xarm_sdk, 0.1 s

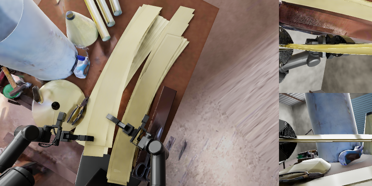R 325 171 169, -1 100 -5, -18 -5 -98, 6. L 178 176 197, 48 -88 -5, 18 4 98, 5. Camera 404 17 1223, 12 8 -99, 56 -83 0
right.set_servo_cartesian([324.8, 170.8, 168.6, -93.0, 10.3, -0.2])
right.set_gripper_position(47)
left.set_servo_cartesian([178.3, 175.8, 197.1, 93.0, 10.0, 29.3])
left.set_gripper_position(44)

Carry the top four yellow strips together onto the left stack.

right.set_servo_cartesian([326.2, 174.4, 168.8, -93.0, 11.4, -0.2])
right.set_gripper_position(0)
left.set_servo_cartesian([179.9, 175.4, 198.7, 92.9, 11.4, 29.3])
left.set_gripper_position(0)
